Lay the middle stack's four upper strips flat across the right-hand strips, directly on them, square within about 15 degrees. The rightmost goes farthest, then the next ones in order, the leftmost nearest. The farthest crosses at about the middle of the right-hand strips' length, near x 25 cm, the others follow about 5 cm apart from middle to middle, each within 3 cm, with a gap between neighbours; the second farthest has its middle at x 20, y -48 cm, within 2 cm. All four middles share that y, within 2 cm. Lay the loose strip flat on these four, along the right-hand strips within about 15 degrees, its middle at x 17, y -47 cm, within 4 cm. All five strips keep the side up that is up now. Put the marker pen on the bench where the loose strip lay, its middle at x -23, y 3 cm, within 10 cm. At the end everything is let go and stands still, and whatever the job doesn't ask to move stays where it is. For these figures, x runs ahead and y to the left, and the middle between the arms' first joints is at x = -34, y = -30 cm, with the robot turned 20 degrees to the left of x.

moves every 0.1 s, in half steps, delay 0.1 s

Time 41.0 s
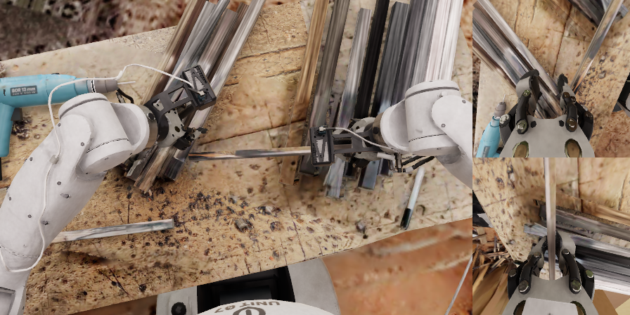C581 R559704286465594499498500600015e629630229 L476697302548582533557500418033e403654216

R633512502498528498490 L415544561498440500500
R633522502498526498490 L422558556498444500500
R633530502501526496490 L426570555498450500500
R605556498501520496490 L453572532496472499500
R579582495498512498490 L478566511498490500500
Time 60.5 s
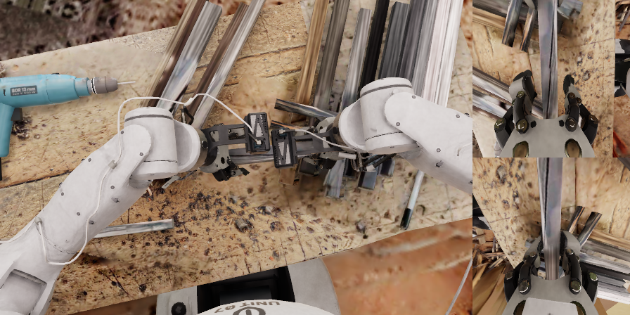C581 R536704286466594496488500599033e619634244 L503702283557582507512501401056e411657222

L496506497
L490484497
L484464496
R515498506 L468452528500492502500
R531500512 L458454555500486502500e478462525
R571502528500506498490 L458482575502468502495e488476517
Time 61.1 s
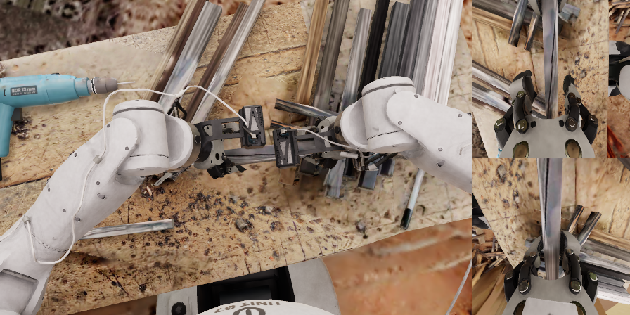C581 R538703287466594495488501599033e621632242 L499693287558581509516499401056e410655223

R600504540500510498490 L463512578501452504495
R626506551500520498490 L471528567498446502500
R632506554500524500490 L478530562498448500500
R636506555500526498490 L478534560498448500500
R634508552500526498490 L478536558496448499500
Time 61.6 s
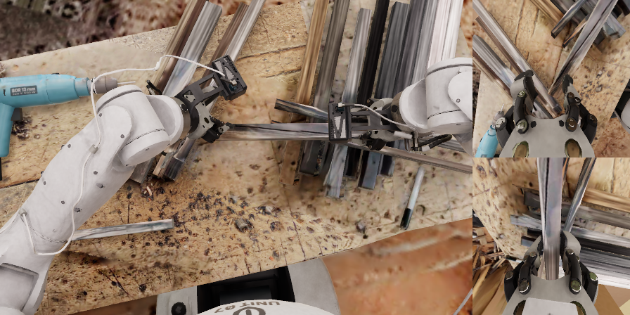C581 R567705298465594500503501600033e628628234 L491697307546581535559501419052e412655225

R632514552500526498490 L478540556496448499500
R634522550500526500490 L478544556498446500500
R619548544500520500490 L481560550498450500500
R602572538500516498490 L484572546496456499500
R552578515498508498490 L489570525496476501500
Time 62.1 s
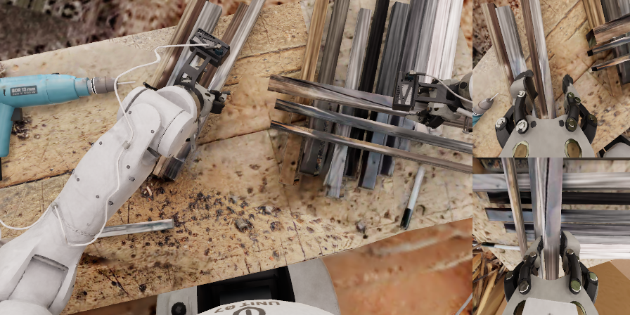C581 R597714310466594508521500598033e629627232 L486707322527581552589500454052e420659226

R518568500 L495562505496492501500
R498546498 L495542495
R501532494 L497522492
R504514499498500500514e497492510 L499510494
R504508499498500500512e499490508 L499508494
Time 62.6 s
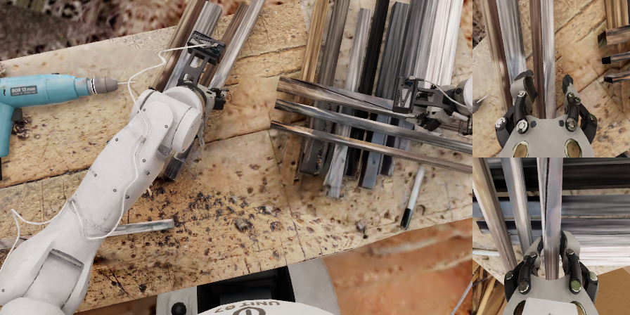C581 R598724310466594507522501598034e627630235 L485714324525582552591499458052e424661226

R504504499500500498511 L499508494
R502504498 L497508494
R503504494 L497508494
R505504495 L499508494
R507504495 L497510496
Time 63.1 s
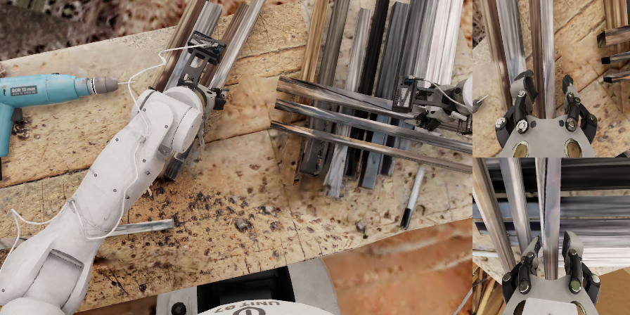C581 R598724311466594508522500598044e626629236 L485714324525582552591499458052e424661226

R507504495 L497510496
R507504495 L497510494
R507504495 L499508494
R505504495 L499508494
R504504497 L499508494
L499508494
L499506496
L498504498
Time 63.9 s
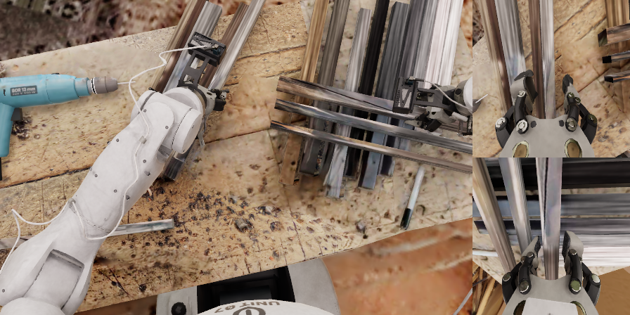C581 R599724311466594508522500598044e627629236 L485715323525582552591500458052e425661225

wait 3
R500482500 L496522497
R498464500 L497544496
R496432501 L499550494
R492408501502498502500 L503542496
R478398499502492502511 L502522500500500500460
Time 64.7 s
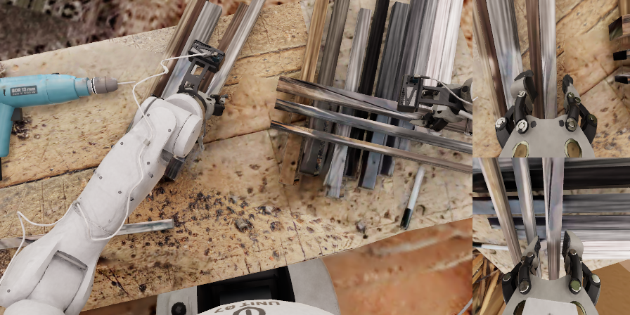C581 R599713309466594506522501598044e629624234 L485723323524582552591500458052e425662224

R465404491502486500511 L502508498500500500460
R444418480502484498507 L504500501502502500460
R429428474502484498500 L502500500502502500472
R413450468502482500500 L502486500500500500472
R410466466502482502500 L502472500500500500472
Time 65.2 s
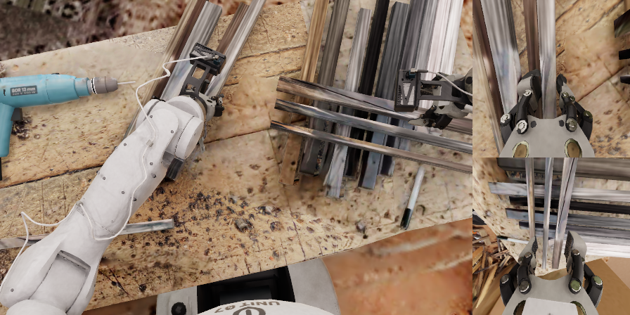C581 R584695304467594502509501600055e631614233 L485724322524582551591500458029e425662224

R407480459500482502500 L502438502
R405486459500480500500 L501406508
R403490457500480500500 L515398490506520497490
R403492459500482502500 L527410463504540497490
R403494457500484502500 L528442445502550498490
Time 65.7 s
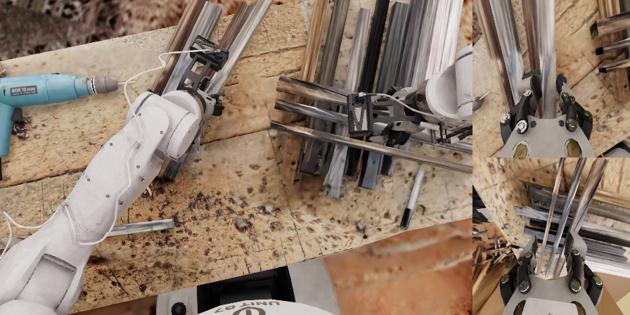C581 R561692294466594497494501600055e629613236 L487709316531583546583499445029e420660224

R405494457500486500500 L527458447504552499490e469492488
R422496463500490500500 L526476441504554499490e476496487
R441496472500494500500e485512522 L529482437502554498490
R470498484e493510509 L526488439502552498490
R485498492 L530490440502554498490
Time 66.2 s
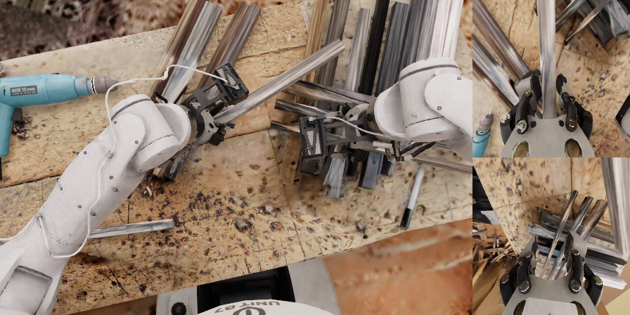C581 R545691287467594495487500599055e625614242 L495704299550583526547499412029e413658222

R496498499 L531490438502554498490
R496498499 L533492434502552498490
L528492443502534498490
L524492455502516498490
L515492476502506498490
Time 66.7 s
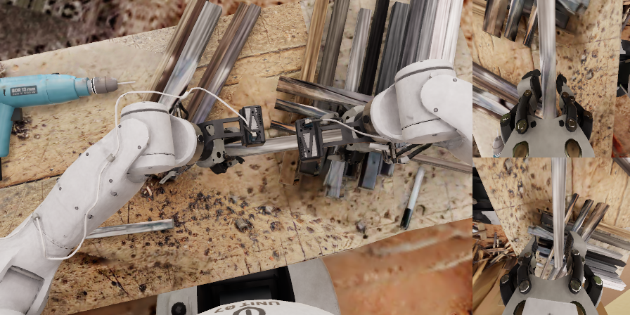C581 R545691287467594495487500599055e625614243 L501704284556582507513500401029e411656223

L507496491
L502494502
L502494500
L504492501
L504492503
L504494503
L504494503
L504494503
L504494503
L504494503
L504494503
L502494502
L502494502
L502496500
hold
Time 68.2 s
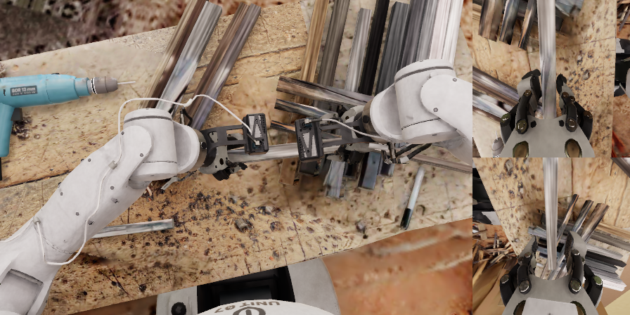C581 R544691287466594495487500599055e624615244 L502703282557582507512500401029e411656222

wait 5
R484514498
R469528494
R463548491
R465560491
R479552491
R491542493
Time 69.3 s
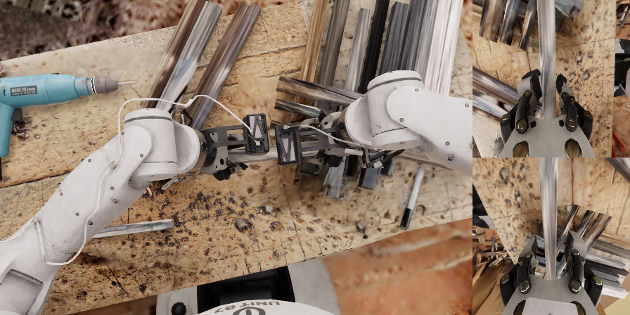C581 R536700286466594496487500599055e620618248 L502703282557582507512500401029e411656222

R500524498498502500460
R503512496498500500460
R502504500500500500460
R504504501500500500472
R504504499500500500472
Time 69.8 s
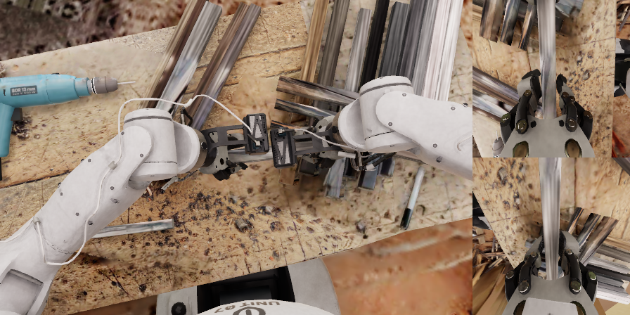C581 R535703286466594495487500599029e619619249 L502703282557582507512500401029e411656222

R504504499500500498472
R504504499 L500500500500500500525
R504504499 L500500500500500500525
R502502500 L498502500500500500522
L498504500498500502506
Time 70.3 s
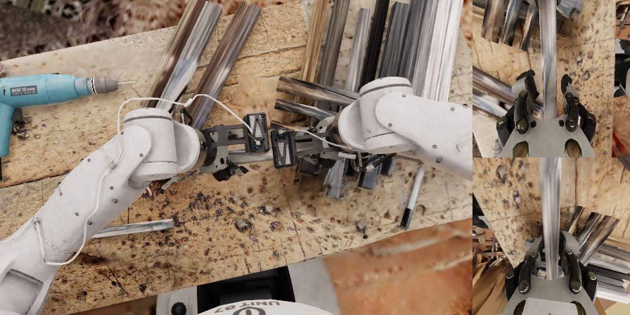C581 R536703286467594495487500599029e619619249 L503703283557582507512500401052e411656222

L498504500
L498504500
L496506497
L490482497
L484460496
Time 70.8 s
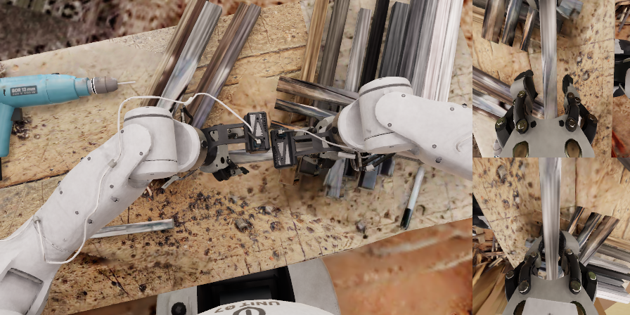C581 R536703286467594495487500599029e619619249 L502701282557582506512499401052e408655222

R515500508 L449446489
R528502516 L416448477
R562504537500506500490 L387480467502500502492
R586504550500508500490 L379510455502500502492e410454419
R610504565500516500490 L374530447498498502494e416448408
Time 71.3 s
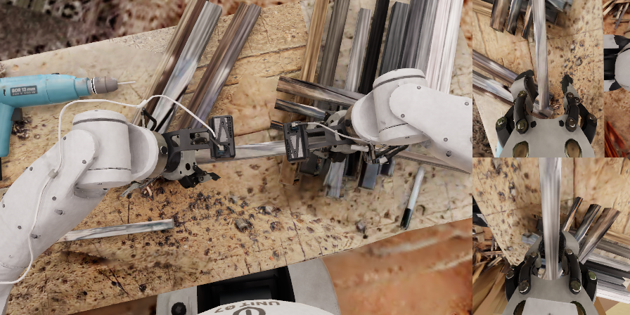C581 R546704291466594495488501599029e622619246 L483692276558581507511501401046e395646212

R616502570500520500490 L374532447
R619502573502524498490 L372536446
R617502572502524500490e513508478 L372534444
R620504571502522500490e508510487 L374534445
R620508571500524500490 L374534445
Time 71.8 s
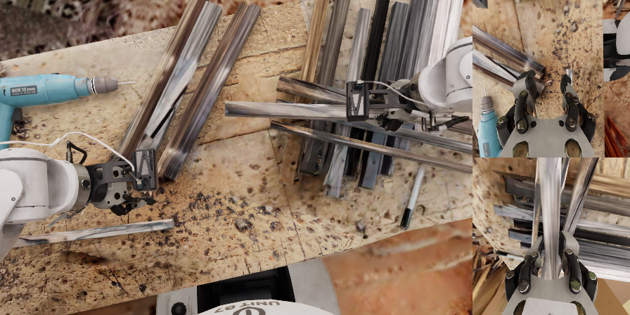C581 R575705308466594502506500600029e625618242 L452698264558581508511501401045e380630192

R618516566500522500490 L372536444496498503500e473406448
R616522570500522500490 L371536442495498505500e479402461
R596552553500516498490 L369538440495498505500
R592572549501510494490 L371538440496498503500
R554574521499506496490e451518548 L371542440496496503500
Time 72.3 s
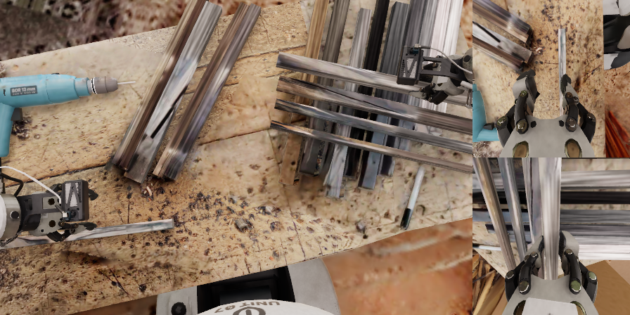C581 R600714324464593508521500598029e620618248 L422704252558581508511502401045e375612181

R522566501497500494490 L373548442496496503500
R504544497 L382560444494498503500
R502528498 L392568449496498503500
R504514499500502500514 L434566467
R503506496500502500513 L466560479
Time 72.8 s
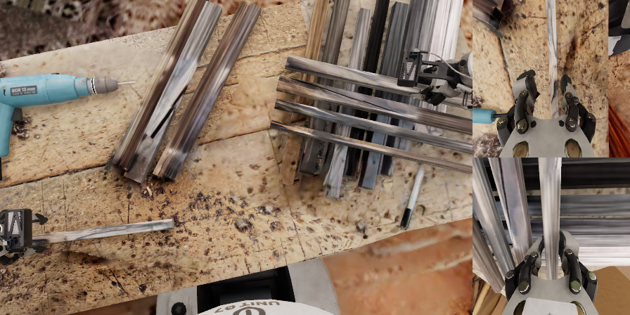C581 R602724324466594507521500598030e614622254 L396717241557582508512501401045e375610180

R503504496500500500510e495492505 L491534491
R503502496e495492505 L495512495
R506502497 L494502497
R504502499 L494504497
R504504497 L494504497
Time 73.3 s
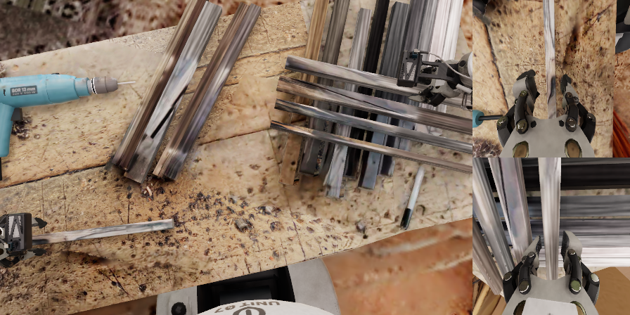C581 R602724324466594507522500598040e613621254 L395721240557582508512501401045e375615180

R504504497 L497502496
R504504497 L497502496
R504504497 L497502496
R503504496 L497504496
R503504494 L497504496
R505504495 L497504496
R503504494 L497504496
R505504495 L497504496
R505504495 L497502496
R505504495 L497502496
R505504495 L499502496
R505504495 L498502498
R503504496
R502502498
hold
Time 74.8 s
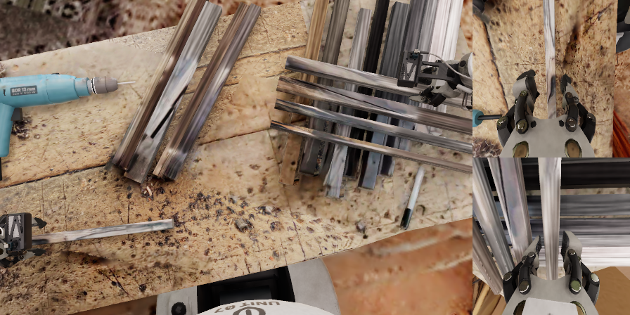C581 R602724324466594507522500598040e614620254 L395722240557582507512500401045e375616180

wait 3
R500484498 L499522496
R500464498 L499542492
R496428501 L503544496
R494406501 L502538502
R477396489502500502509 L499520504500498498460
R467400475502498502509 L499506504500498498460
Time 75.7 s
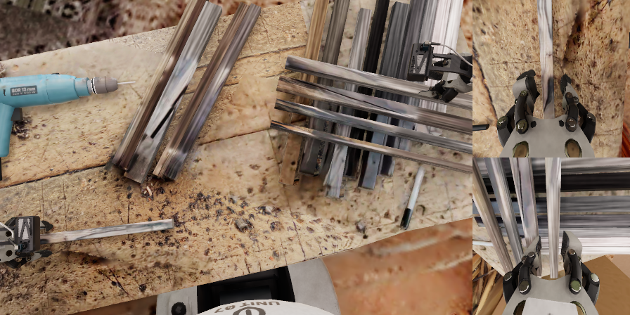C581 R602708322468594506522501598043e620612248 L395731239557582507512500401033e376622181

R447416459502496502505 L497500504500500500467
R437430447 L500500502500500500477
R428450436502494502500 L500484502502500500477
R424462433502494502500 L500470502502500500477
R421476429 L511434506
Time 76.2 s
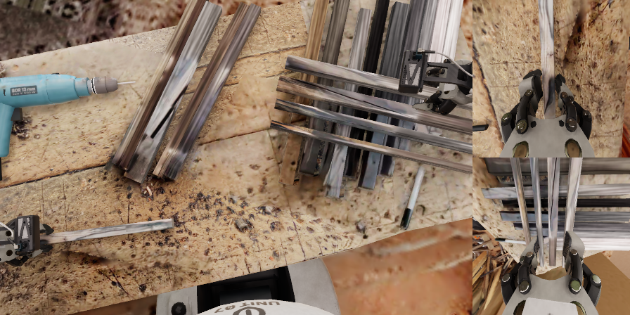C581 R587693308467594506519501598048e629605236 L395729239557582507513500401024e376620181

R419482427502496502500 L525406511
R422488423 L567412527500504500490
R422488423500496502500 L606434536500508502490
R422488423500494502500 L633454544502512498490
R421488425500494502500 L634464550504512499490
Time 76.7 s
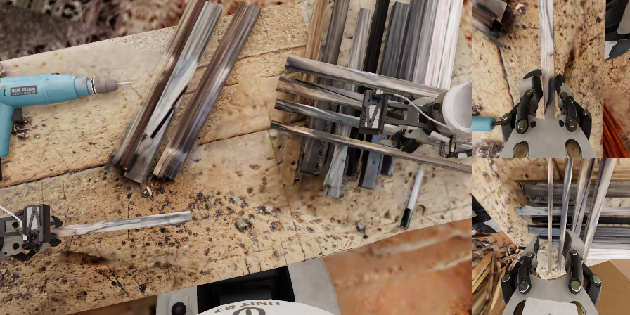C581 R568690290467594506517500599048e633606228 L413712245555583504510498401024e375612182

R422490423 L640474553504512497490
R422490423 L640474555505514495490
R438492437 L640476555505514495490
R452494451e497508506 L638476555502514498490
R475496474e500510502 L640476553502514498490
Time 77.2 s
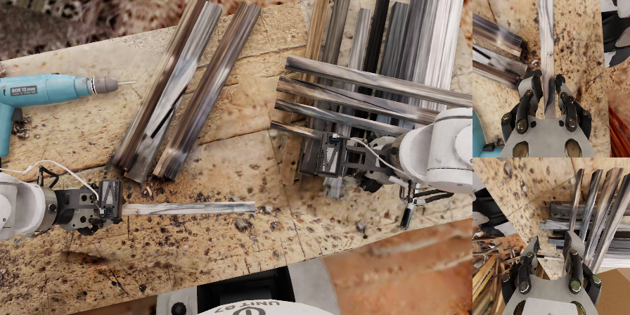C581 R552688274467594505516500599048e633606228 L446708257556583499501498400024e379628191

R489498488 L638474555504514497490
L638476553504514497490
L636478553502512498490e556536608
L636478551502512498490e564524612
L630480552502514498490
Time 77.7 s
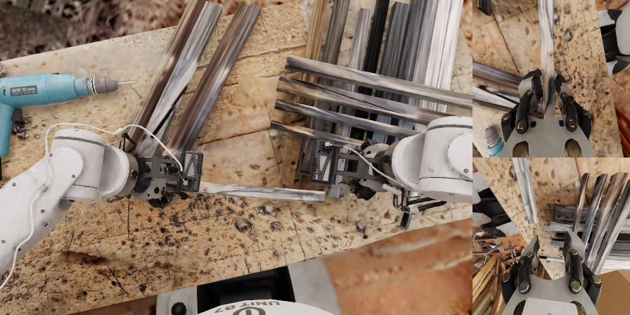C581 R551688273466594505515501599048e633607228 L480704269556582494490499401024e393642214

L631480550502510498490
L629482550502506498490
L600484536
L569486525e550486551
L530492516e520482531
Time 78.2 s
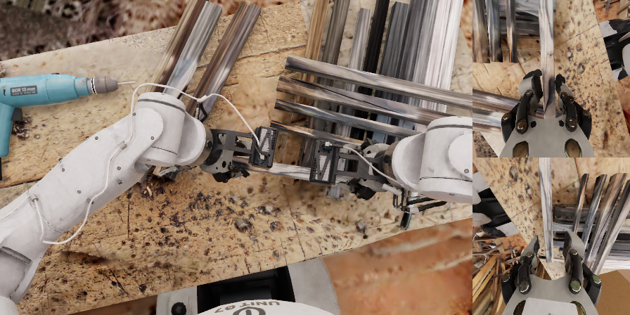C581 R550688273466594505516501599048e633607228 L507702279557582491485500401024e410646232

L511494508
L502498502
L502496502
L504494503
L504494501
L504494501
L502494500
L502494500
L502494500
L502496502
L502496502
L502496502
L502496502
L502496502
L502496502
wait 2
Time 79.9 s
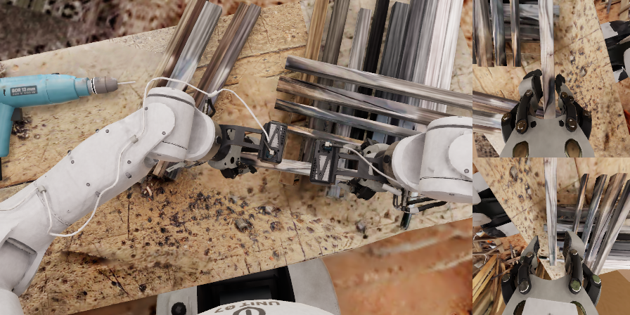C581 R550688273466594505516501599048e632607230 L508701280557582491484500401024e411644235

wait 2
R483514504500498500500
R467528508
R463546507
R465558505 Le497482510
R478552501 Le494478511
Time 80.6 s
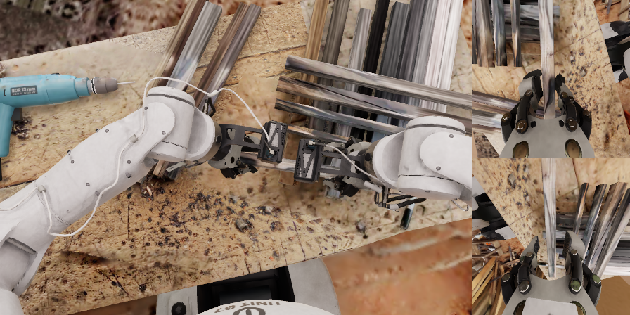C581 R543696275465594505515500599048e628606237 L509700280558581491485500401024e411644236

R490542499 L494504499
R498524500500498500460 L494504499
R502510498500498500460 L496502497
R502502500500498498465 L496502497
R502502500500500498477 L496504499
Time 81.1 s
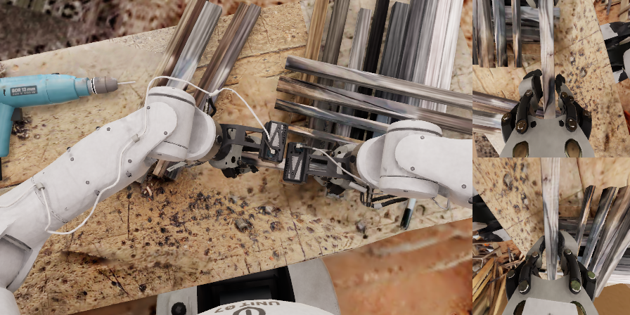C581 R541701274466594505514500599024e625606242 L509700280557582491485500401024e411641237

R502502500500500500477e502508498 L496504499
R502502500500500500477 L498502500
L496502499500500502523
L496504499500500502523
L496504499500500502520
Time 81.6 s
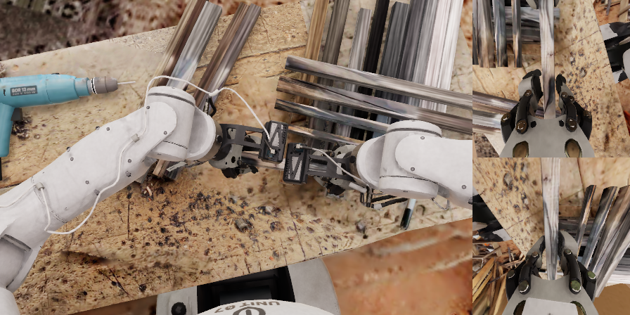C581 R541701274466594504514501599024e626607242 L509700280557581491485500401041e411641237

L496506497500500502505
L496506497
L496506497
L496506497
L490482499
L484456500
R515500508 L446438513
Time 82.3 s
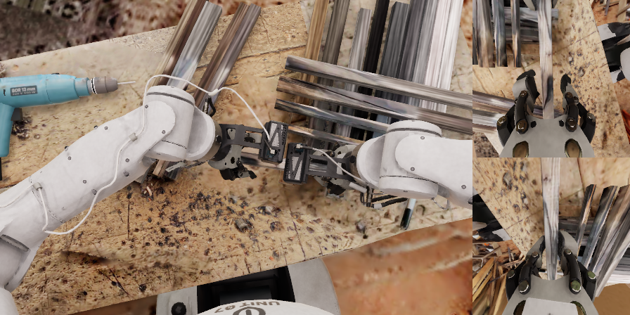C581 R542701274466594505514500599024e626607241 L508696279557582490484499401045e408639236

R530500516 L413432519
R547500527500530500490 L382454524
R552500531500554500490 L372474525
R547500523498562500490 L364490524e434418465
R538500517498564500490 L363492526e441344486
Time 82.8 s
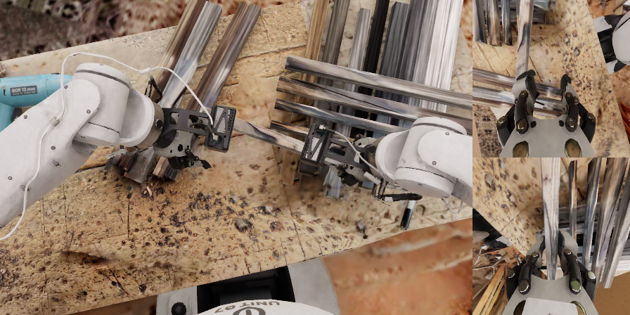C581 R552701280469594515544500590024e630609234 L482685283559580490483500401045e395624231

R534502515500564500490 L351498526501498506500
R532502514500564502490e511522477 L341496525501498506500e494328499
R532502514500564502490e508522483 L329496527499498508500e508360497
R532504514500564502490 L321494528499496508500e514400498
R530506514500562502490 L325492529501496506500e510440497
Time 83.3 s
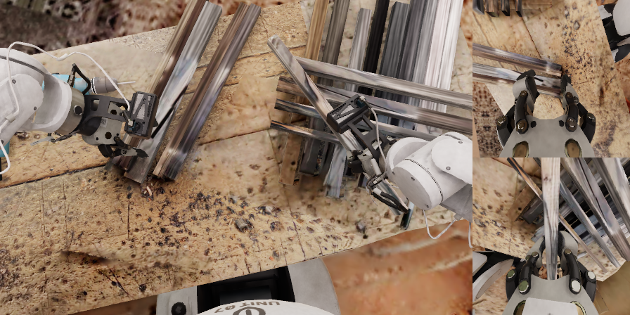C581 R561702285483594530588500548024e632613230 L450685288558581490483500402045e390596230

R532506516500562500490 L337494526501496506500
R532510516498564500490 L353496525
R532512518500564500490 L362496524
R532530518500554500490 L362502520
R536548519500546498490 L366502518e531536542
